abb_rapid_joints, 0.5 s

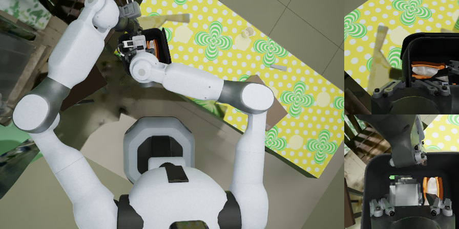R joints 22 84 -65 79 148 -24 69, 544 122 149, 34 8 -94, 21 -98 0, 76. L joints -23 -57 62 -60 -33 34 65, 618 102 166, 2 -41 -91, -97 -22 8, 7. Camera 362 91 1156, -9 -11 -99, 1 -99 11
T_ROB_R: MoveAbsJ [21.5,84.1,-64.8,79.1,147.9,-23.7,68.7], vmax, fine, tool0;
T_ROB_R: g_MoveTo 76.3;
T_ROB_L: MoveAbsJ [-23.0,-57.5,62.3,-60.1,-33.3,34.2,64.5], vmax, fine, tool0;
T_ROB_L: g_MoveTo 7.0;

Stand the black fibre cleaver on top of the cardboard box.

T_ROB_R: MoveAbsJ [21.0,84.5,-65.2,78.3,147.5,-23.8,68.0], vmax, fine, tool0;
T_ROB_R: g_MoveTo 51.8;
T_ROB_L: g_MoveTo 0.0;
